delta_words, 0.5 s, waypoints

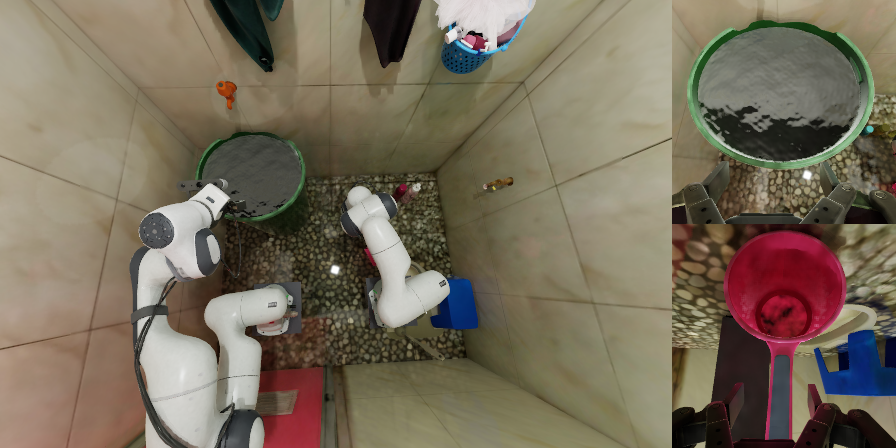R 278 1351 224, 36 46 -81, 91 -1 41, 65. L -359 732 262, -4 88 48, 100 0 8, 87. Camera 1544, 2 97 25, 100 -2 0

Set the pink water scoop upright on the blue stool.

R right 14 down 19 near 20 cw 2 tipright 3 open 1
